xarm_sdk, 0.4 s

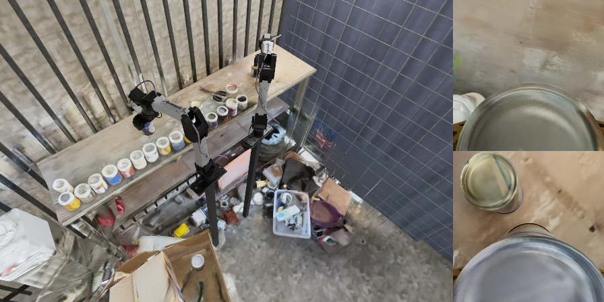R 289 -592 725, 23 -30 -93, -80 -60 0, 71. L 389 277 797, 46 7 -89, 16 -99 0, 72. Camera -551 646 1816, 40 -42 -81, -72 -69 0
right.set_servo_cartesian([289.5, -591.5, 725.4, -179.8, -22.0, -53.3])
right.set_gripper_position(645)
left.set_servo_cartesian([388.9, 277.4, 797.1, 179.7, -27.7, 9.5])
left.set_gripper_position(654)

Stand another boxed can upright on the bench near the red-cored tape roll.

right.set_servo_cartesian([273.4, -614.2, 680.9, -179.8, -23.4, -55.8])
right.set_gripper_position(271)
left.set_servo_cartesian([432.8, 176.0, 780.9, 180.2, -28.5, -4.4])
left.set_gripper_position(281)
